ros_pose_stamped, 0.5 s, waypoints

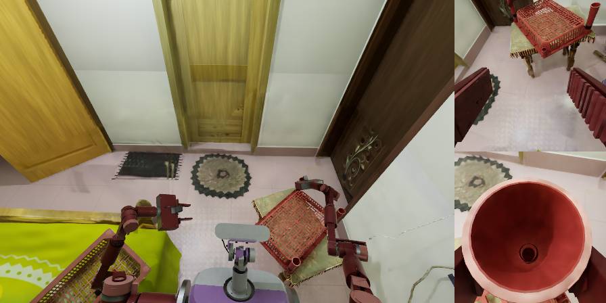R 861 -456 155, 66 15 -73, 23 -97 1, 38. L 429 254 427, 35 -73 -58, -94 -29 -21, 62. Camera -83 31 1427, 69 4 -72, 7 -100 1
right_pose: {position: {x: 0.8612, y: -0.4558, z: 0.1552}, orientation: {x: -0.925, y: -0.111, z: -0.363, w: 0.039}}
right_gripper: {position: 0.0380}
left_pose: {position: {x: 0.4287, y: 0.2538, z: 0.4274}, orientation: {x: 0.687, y: -0.566, z: 0.414, w: 0.192}}
left_gripper: {position: 0.0616}

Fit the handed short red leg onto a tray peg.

right_pose: {position: {x: 0.8615, y: -0.4557, z: 0.1515}, orientation: {x: -0.925, y: -0.112, z: -0.362, w: 0.039}}
right_gripper: {position: 0.0000}
left_pose: {position: {x: 0.4285, y: 0.2536, z: 0.4275}, orientation: {x: 0.687, y: -0.566, z: 0.414, w: 0.192}}
left_gripper: {position: 0.0618}
